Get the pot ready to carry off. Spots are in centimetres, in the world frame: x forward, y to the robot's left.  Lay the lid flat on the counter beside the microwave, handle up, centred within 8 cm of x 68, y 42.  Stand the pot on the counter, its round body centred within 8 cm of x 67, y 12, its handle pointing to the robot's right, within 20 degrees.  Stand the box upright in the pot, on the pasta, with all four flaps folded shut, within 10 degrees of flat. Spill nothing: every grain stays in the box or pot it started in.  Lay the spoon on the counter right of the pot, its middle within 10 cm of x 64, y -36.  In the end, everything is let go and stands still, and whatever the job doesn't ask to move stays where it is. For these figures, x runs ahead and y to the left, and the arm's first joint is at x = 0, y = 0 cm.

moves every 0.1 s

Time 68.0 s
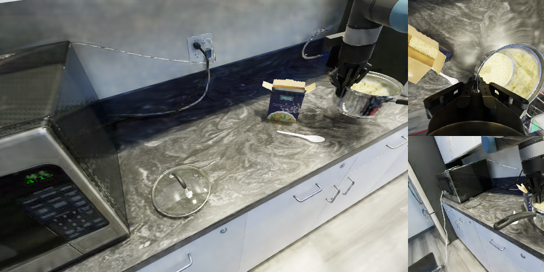C542 R601588392510599502597490520007

R464494443501464500493
R467496442501464499493
R470498442500465499493
R474500443500467499493
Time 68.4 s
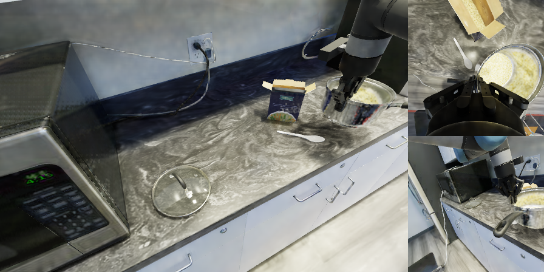C542 R590587372509599507579489560007

R478502446501470499493
R481503451501473499493
R485504457501476499493
R489504465500480499493
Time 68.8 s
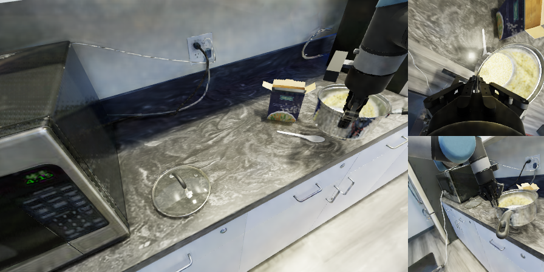C542 R584587354507599510555488583007

R492504473501485499493
R495503484500491500493
R497503492500496500493
R499502498
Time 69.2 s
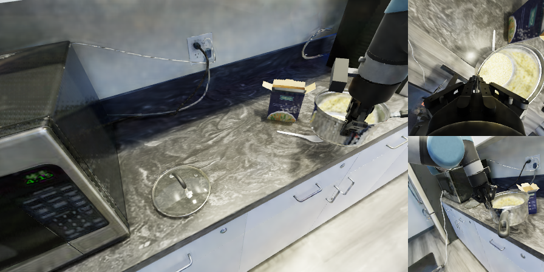C542 R582588349506599511546487588007

R499502499
R500502499
R500502499
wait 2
R490503498500495500493
